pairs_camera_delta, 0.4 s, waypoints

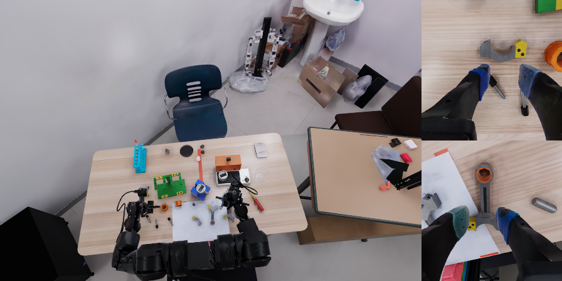R 109 340 1175, 3 48 88, 97 19 -14, 27. L -333 353 1185, 1 27 96, 100 -4 0, 28. Camera 1251, -2 -50 -87

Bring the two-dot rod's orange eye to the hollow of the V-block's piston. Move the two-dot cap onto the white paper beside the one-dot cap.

R: position x=-2 y=+20 z=+32 rotation rx=-0.7 ry=-0.4 rz=+0.2 grip=+1 | L: position x=+2 y=+4 z=+21 rotation rx=+0.8 ry=+0.1 rz=+0.1 grip=+48
